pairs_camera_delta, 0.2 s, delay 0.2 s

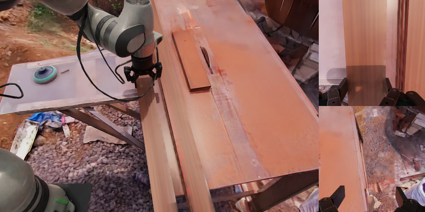R 674 -192 551, 0 13 99, 100 4 -1, 88. L -60 -89 902, 1 58 81, 99 -14 9, 67. Camera 726, 0 -58 -82

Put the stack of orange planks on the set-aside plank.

L: position x=+0 y=+6 z=+11 rotation rx=+0.5 ry=+0.2 rz=+0.3 grip=-40
